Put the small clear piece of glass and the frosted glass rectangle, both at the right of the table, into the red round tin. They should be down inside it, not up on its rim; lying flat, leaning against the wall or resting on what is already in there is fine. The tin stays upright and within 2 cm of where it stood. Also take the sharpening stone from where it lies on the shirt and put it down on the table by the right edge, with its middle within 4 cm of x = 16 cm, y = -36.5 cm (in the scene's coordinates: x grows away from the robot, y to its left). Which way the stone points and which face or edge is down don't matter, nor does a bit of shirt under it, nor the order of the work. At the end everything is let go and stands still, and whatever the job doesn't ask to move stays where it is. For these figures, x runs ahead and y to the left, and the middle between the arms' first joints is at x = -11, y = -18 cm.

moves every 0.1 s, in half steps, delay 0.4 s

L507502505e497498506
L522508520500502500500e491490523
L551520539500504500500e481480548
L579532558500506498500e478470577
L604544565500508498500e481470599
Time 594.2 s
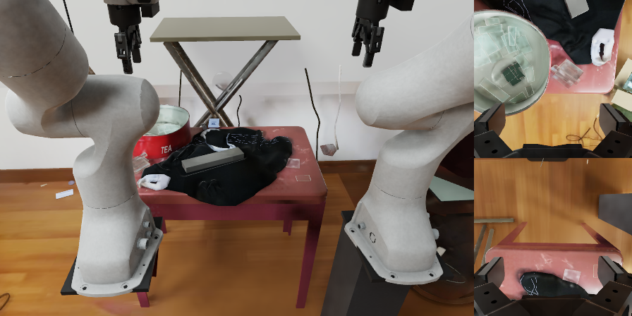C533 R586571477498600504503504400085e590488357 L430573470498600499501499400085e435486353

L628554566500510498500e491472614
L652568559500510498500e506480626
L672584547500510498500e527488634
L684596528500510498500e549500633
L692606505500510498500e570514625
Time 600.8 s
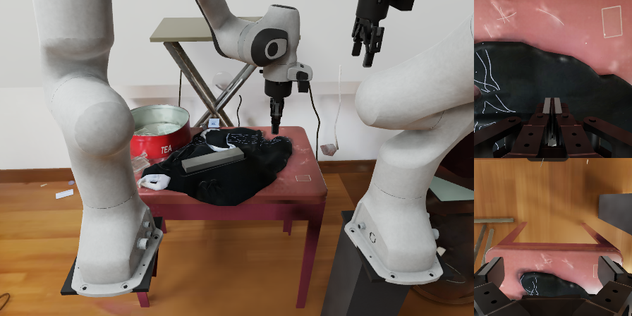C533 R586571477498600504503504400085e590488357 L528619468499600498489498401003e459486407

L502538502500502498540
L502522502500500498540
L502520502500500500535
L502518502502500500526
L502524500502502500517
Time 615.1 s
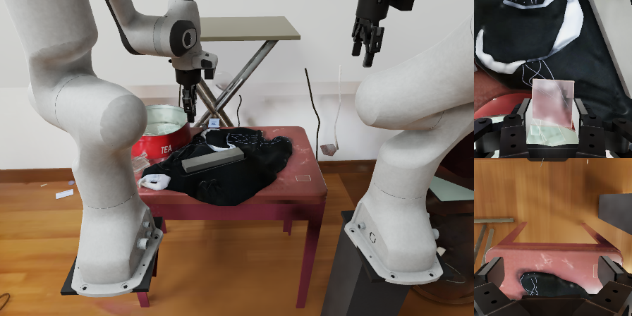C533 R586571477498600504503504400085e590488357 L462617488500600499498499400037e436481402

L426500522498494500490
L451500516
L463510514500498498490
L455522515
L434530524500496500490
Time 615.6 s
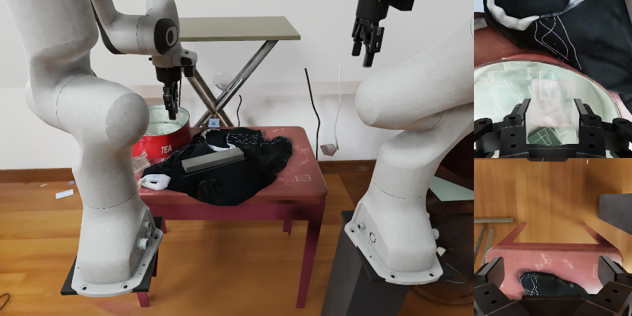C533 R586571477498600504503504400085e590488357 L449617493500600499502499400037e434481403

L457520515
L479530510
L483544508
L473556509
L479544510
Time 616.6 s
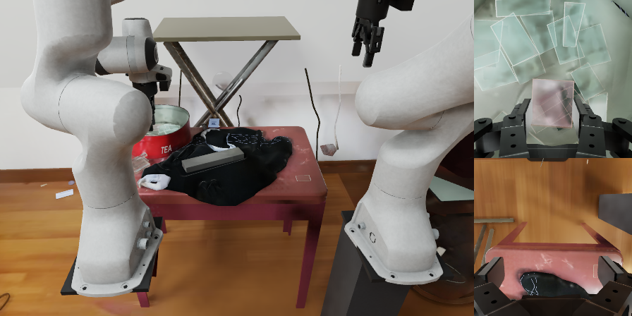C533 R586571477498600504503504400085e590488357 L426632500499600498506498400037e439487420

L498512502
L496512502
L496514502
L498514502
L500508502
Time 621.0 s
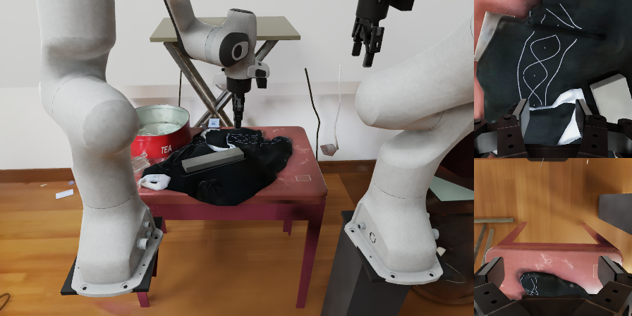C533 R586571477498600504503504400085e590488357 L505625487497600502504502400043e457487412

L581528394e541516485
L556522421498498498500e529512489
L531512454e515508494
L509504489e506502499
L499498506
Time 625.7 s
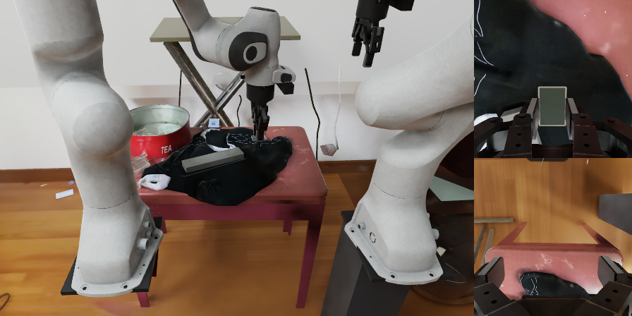C533 R586571477498600504503504400085e590488357 L514619461500600498518498402024e449482400

L429496534502492500490
L450494524
L460494521500498500490
L452498523500496500490
L429498534500494500490
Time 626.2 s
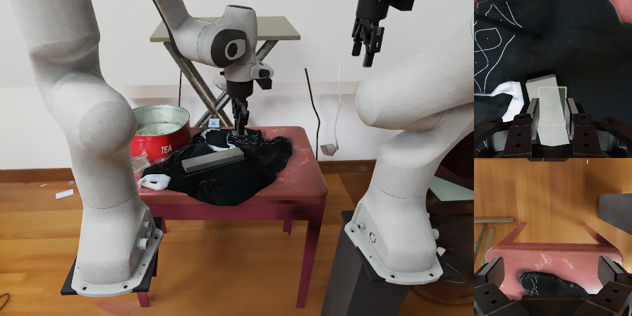C533 R586571477498600504503504400085e590488357 L499619469500600499523499403024e444481400

L448496522
L460494519500498498490
L452496523500496500490
L431496534500494500490
L452496523
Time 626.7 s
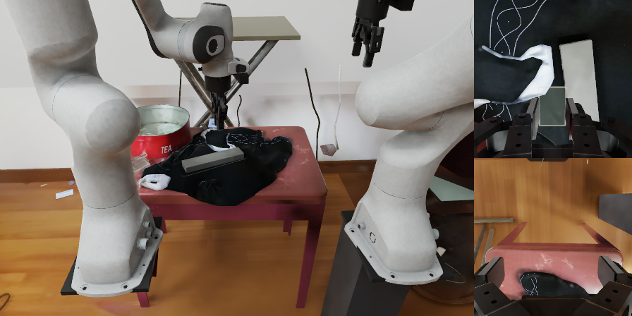C533 R586571477498600504503504400085e590488357 L485619477500600499527499404024e440481400

L460496521500496500490
L453496525500494500490
L431498534500494500490
L452498523
L460498521500496500490
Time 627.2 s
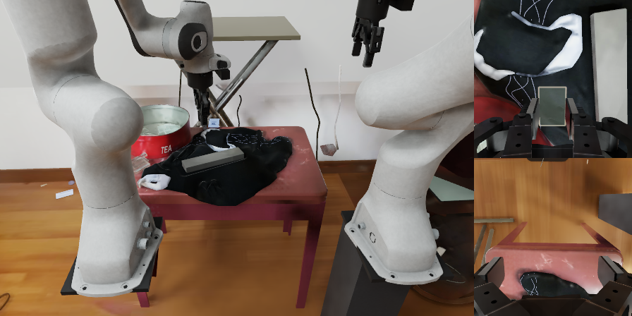C533 R586571477498600504503504400085e590488357 L473618483500600499531499405024e437481401

L453498525500494500490
L431498534500494500490
L454498521
L464508520500496498490
L459518525498494498490
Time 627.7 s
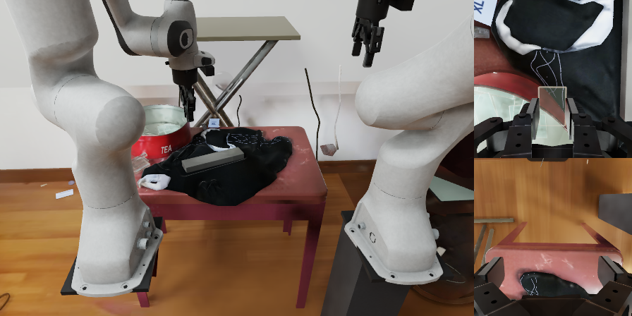C533 R586571477498600504503504400085e590488357 L460618490500600499536499407024e436481403

L435526533500494500490
L458516523
L479528512
L481544512
L472554515
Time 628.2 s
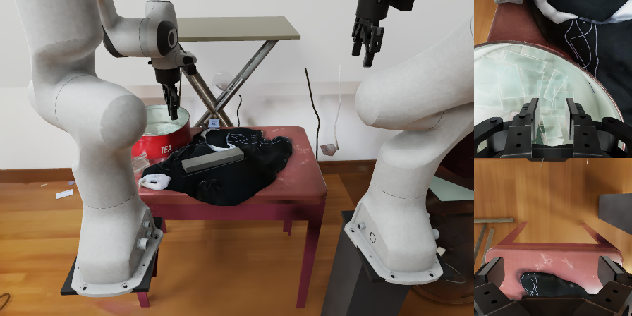C533 R586571477498600504503504400085e590488357 L445621497501600499540499409024e437483408

L479540514
L495514509
L494514505
L494520503
L494524503
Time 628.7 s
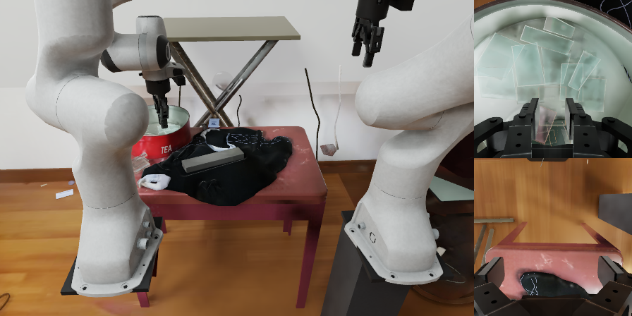C533 R586571477498600504503504400085e590488357 L437631501500600499541499409024e443487419

L498516504
L498510504
L496510504
L496512502
L498512502
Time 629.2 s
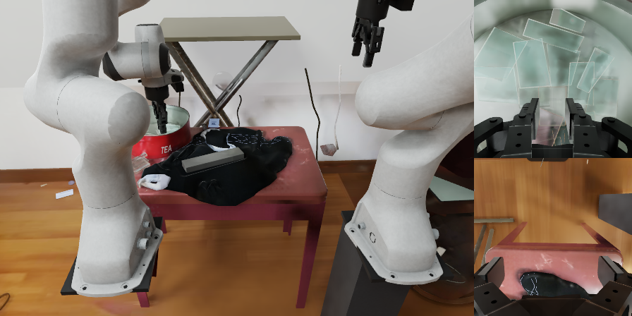C533 R586571477498600504503504400085e590488357 L435636502500600499541499409024e445489424

L500506502
L500502502500500498514
L500496502500500498514
L500496500500500500514
L502498500500500500507
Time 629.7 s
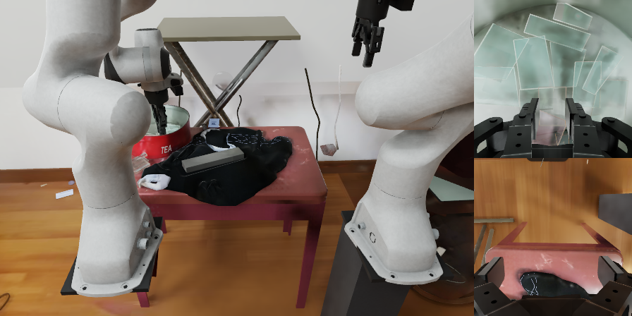C533 R586571477498600504503504400085e590488357 L434639502500600499541499409024e446491427

hold
hold
hold
L500478498
L502460498
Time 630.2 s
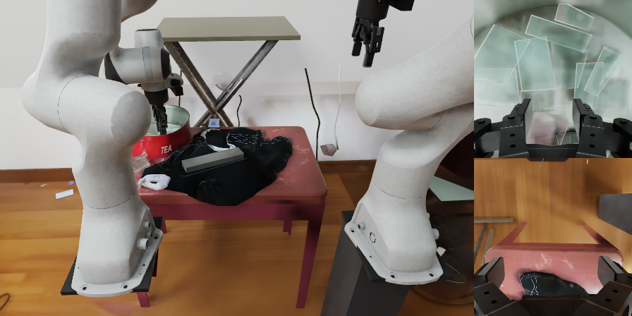C533 R586571477498600504503504400085e590488357 L434639503501600499541499409038e445491426

L504428496500500500513
L505414493500500500513
L505402493500500500521
L503400494498500500512
L501418494498500502517
L502434496498500502508
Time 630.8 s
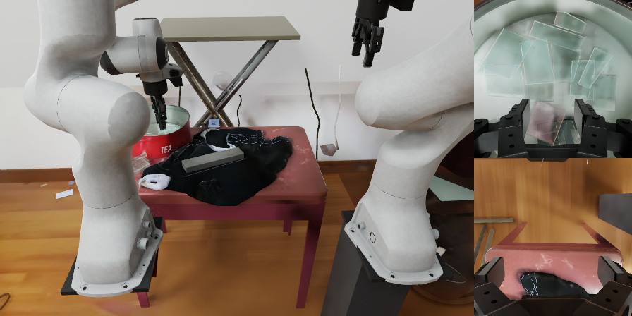C533 R586571477498600504503504400085e590488357 L435629503501600499541499409046e442487419

L502472498500500502506
L502494500
L500506500
L500504502
hold
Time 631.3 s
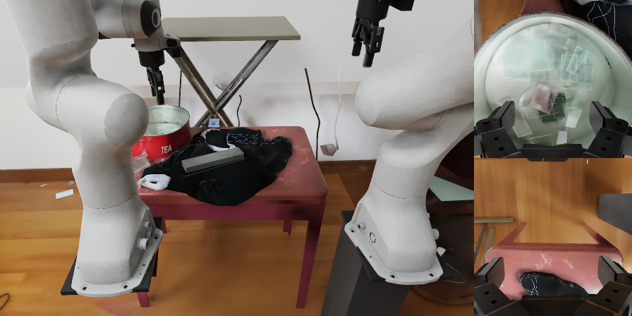C533 R586571477498600504503504400085e590488357 L436608501501600499541499409068e431481403

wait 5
L517506494e502500500
L562520475e510500497
L615540445500500498500e517498492
L645554413e523498485
L642556389e522496479
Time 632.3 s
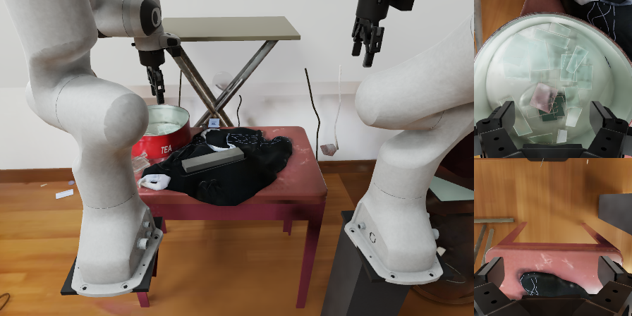C533 R586571477498600504503504400085e590488357 L436608501501600499541499409068e432481402

L623552379e521496473
L597546382e519496474
L563536402e516498478
L531520440e508498485
L508504481e501500492
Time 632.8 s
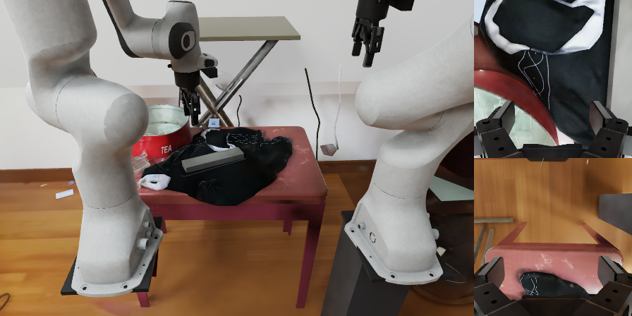C533 R586571477498600504503504400085e590488357 L467620481501600498541498409068e436481400

L496498502
L496498502
hold
hold
hold
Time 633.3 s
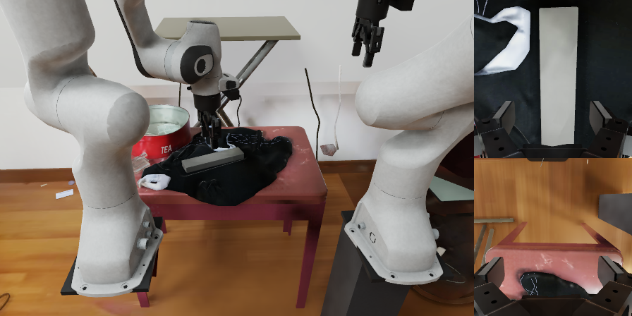C533 R586571477498600504503504400085e590488357 L479627464501600499541499409068e440480396

L504512496
L509526493
L513542494
L512544497
L508536499
L506524499
L506520499
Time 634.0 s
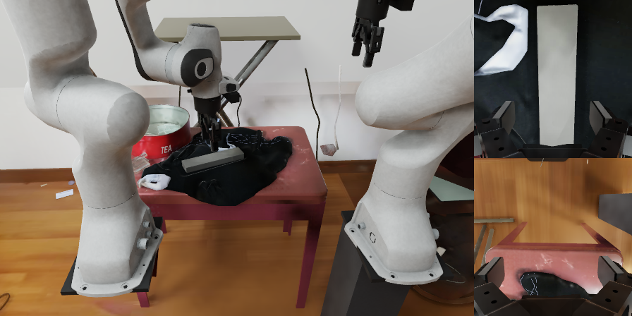C533 R586571477498600504503504400085e590488357 L480630463501600499541498409068e441481399

L504518502
L502518502
L502516502
L502514502
L502514502
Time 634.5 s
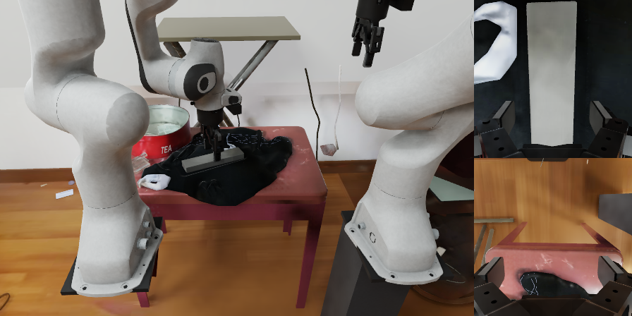C533 R586571477498600504503504400085e590488357 L481637463501600499541498409068e447483407

L502510502
L502506502500500502460
L502502502500500502460
L502500500500498500460
L500500500500498500460
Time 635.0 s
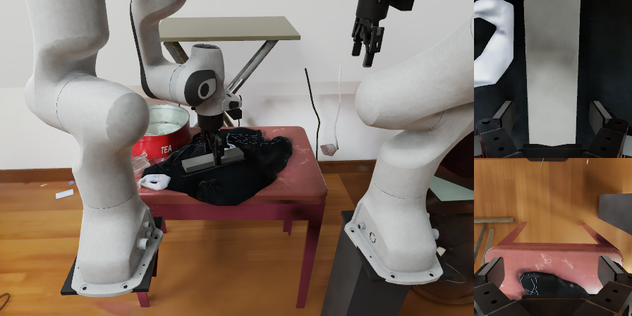C533 R586571477498600504503504400085e590488357 L481641463501600499541498409068e449484411

L500500500500500500460
L500500500500500500460
L500500500500500500460
L500500500500500500460
L506476499
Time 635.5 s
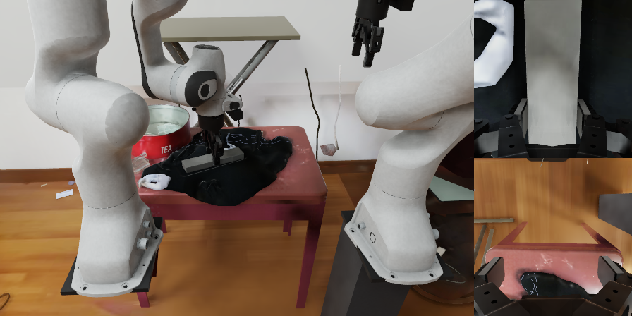C533 R586571477498600504503504400085e590488357 L481641463501600499542499409041e449485411

L510452499
L530438499500492500490
L546444497500486500490
L566474495500474500490
L570492496500464500490
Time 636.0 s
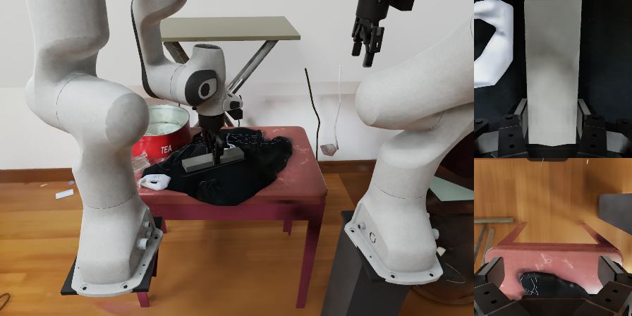C533 R586571477498600504503504400085e590488357 L482639463501600499541498409041e449484410

L570502496500464500490
L572502498500466500490
L550498500500478500490
L548498499500478502490
L554500500500468500490
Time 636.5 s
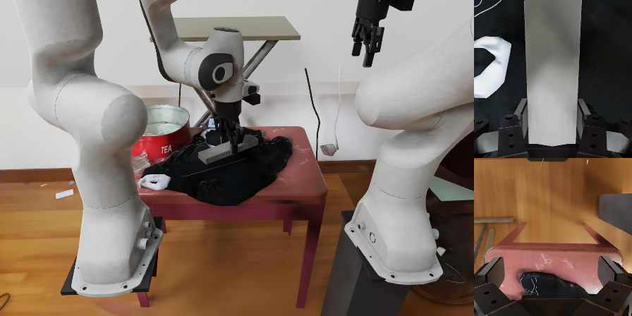C533 R586571477498600504503504400085e590488357 L495631461501600499560499420041e447482403

L552498500500478500490
L556498498500478500490
L556498500500468500490
L552498500500478500490
L556500496500478502490
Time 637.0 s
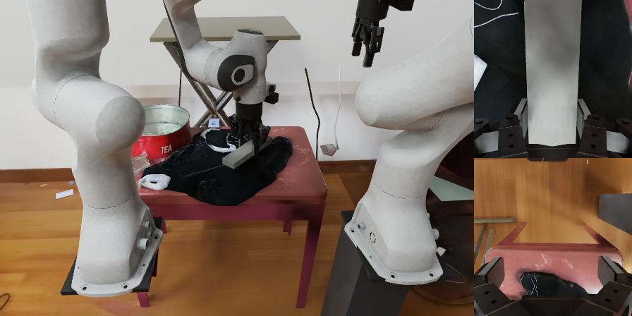C533 R586571477498600504503504400085e590488357 L510632460501600499578499438041e454485407

L555498502500470502490
L550498500502478500490
L554500498500478500490
L554500500500470500490
L551496502500478500490
